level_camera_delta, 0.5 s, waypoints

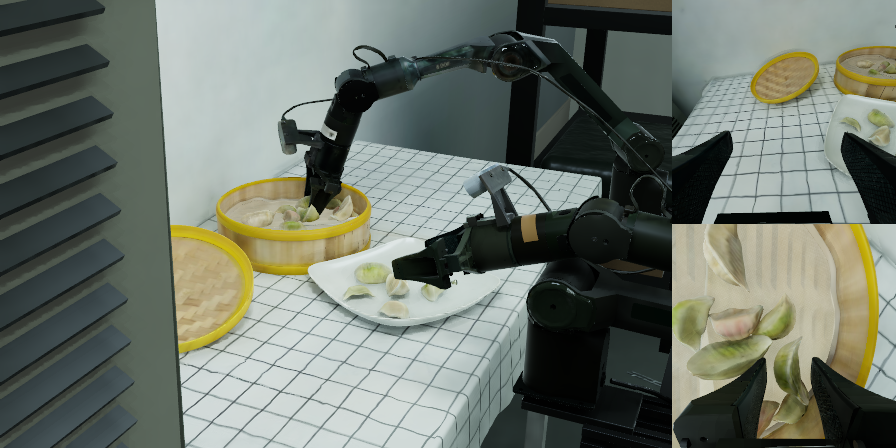R -39 570 1475, -31 94 13, -15 -18 97, 40. L 103 459 999, -86 33 38, 45 16 88, 99. Camera 619, 0 38 92, 100 0 0

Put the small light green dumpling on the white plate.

R500503499499502500484
